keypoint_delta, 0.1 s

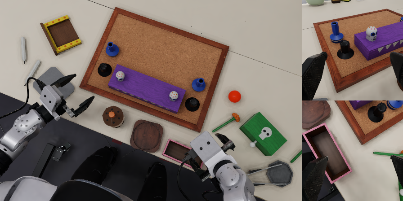R 139 725 43, -21 84 51, 78 -17 60, 81. L -196 755 210, 72 22 66, 68 -1 -74, 80. Camera 849, 0 97 22, 100 0 0

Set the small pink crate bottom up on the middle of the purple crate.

R496504506495508452480519484 L500500500503500497497500503
